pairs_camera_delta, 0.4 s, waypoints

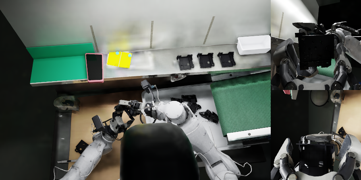R -50 73 1087, -89 -11 43, 37 36 86, 104. L -36 101 1061, 53 -67 -52, 43 74 -52, 79. Camera 1315, -2 -47 -88

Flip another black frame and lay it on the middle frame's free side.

R: position x=+0 y=+1 z=+0 grip=-65 | L: position x=+0 y=+0 z=+0 rotation rx=-0.1 ry=+0.0 rz=+0.0 grip=-41
